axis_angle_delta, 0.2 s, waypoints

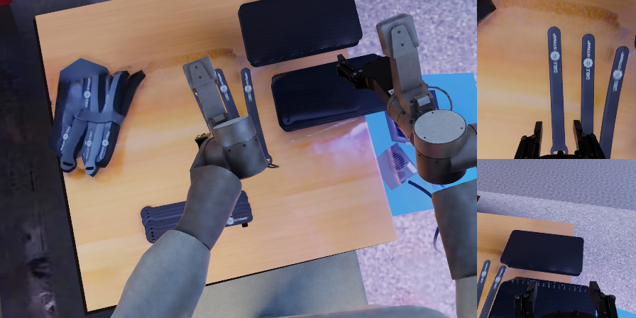R 460 -236 212, 78 12 -62, 16 -99 1, 70. L 415 25 36, 34 6 -94, 19 -98 0, 41. Camera 135 37 1205, 19 -4 -98, -19 -98 0

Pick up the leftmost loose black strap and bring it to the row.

left position: -0.1 0.1 -0.2; rotation: -0.16 0.98 0.11 0.4; gripper: 4.0
